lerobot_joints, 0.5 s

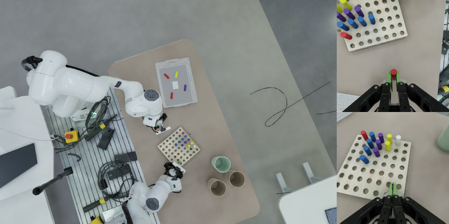R joints 17 1 16 -166 2 205 -1, 421 -151 30, 55 34 -76, 53 -85 0, 0. L joints -45 -7 12 -142 -26 139 71, 383 104 76, -8 -34 -94, -99 -11 12, 12. Camera 406 -19 1437, 5 13 -99, 94 -35 0
{"right_j1.pos": 17.0, "right_j2.pos": 0.7, "right_j3.pos": 15.8, "right_j4.pos": -165.8, "right_j5.pos": 2.1, "right_j6.pos": 205.2, "right_j7.pos": -0.5, "right_grip.pos": 0, "left_j1.pos": -44.5, "left_j2.pos": -6.8, "left_j3.pos": 12.1, "left_j4.pos": -141.8, "left_j5.pos": -26.4, "left_j6.pos": 138.5, "left_j7.pos": 70.8, "left_grip.pos": 14}

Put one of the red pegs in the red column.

{"right_j1.pos": 16.9, "right_j2.pos": 0.8, "right_j3.pos": 15.7, "right_j4.pos": -165.9, "right_j5.pos": 1.9, "right_j6.pos": 205.0, "right_j7.pos": -0.4, "right_grip.pos": 0, "left_j1.pos": -46.5, "left_j2.pos": -1.0, "left_j3.pos": 14.6, "left_j4.pos": -138.3, "left_j5.pos": -59.3, "left_j6.pos": 145.3, "left_j7.pos": 88.6, "left_grip.pos": 0}
